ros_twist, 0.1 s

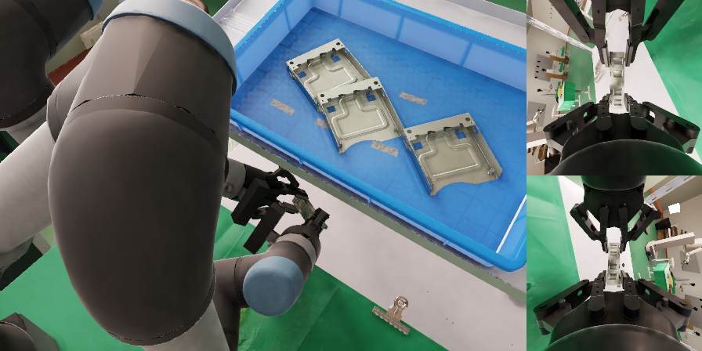R 580 -308 90, 66 40 -64, 68 6 73, 28. L 600 -232 67, 69 -40 -60, -67 -4 -74, 28. Camera 249 -602 846, 35 48 -80, 81 -58 0

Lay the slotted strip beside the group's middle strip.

right_twist: {linear: {x: 0.001, y: 0.006, z: 0.002}, angular: {x: 0.00, y: 0.00, z: 0.00}}
right_gripper: {position: 0.000}
left_twist: {linear: {x: -0.023, y: 0.010, z: 0.019}, angular: {x: 0.00, y: 0.00, z: 0.00}}
left_gripper: {position: 0.059}
